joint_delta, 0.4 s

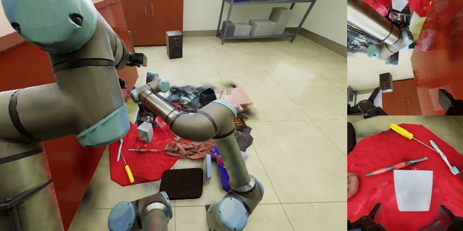R joints -52 -129 -58 -97 114 59, 564 178 168, -42 19 -89, 40 92 1, 88. L joints -75 -55 -83 -77 84 15, 348 152 689, 82 11 -56, -3 99 15, 88. Camera -80 -2 889, 68 0 -73, -2 -100 -2

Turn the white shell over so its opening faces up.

R645678246730229654500
